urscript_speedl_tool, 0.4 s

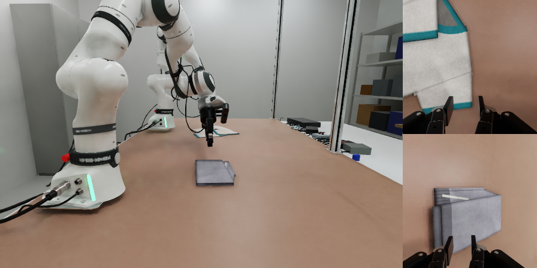R 39 246 962, 5 73 -69, 3 -69 -73, 30. L 16 268 1464, 0 100 0, 13 0 -99, 39. Camera 340, 0 21 98, 100 0 0

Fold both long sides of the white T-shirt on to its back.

speedl(in_tool([-0.021, 0.224, -0.020, 1.18, 0.01, -0.02]), a=5) # right
rq_move(141) # right
speedl(in_tool([0.000, 0.000, 0.000, 0.00, 0.00, 0.00]), a=5) # left
rq_move(142) # left
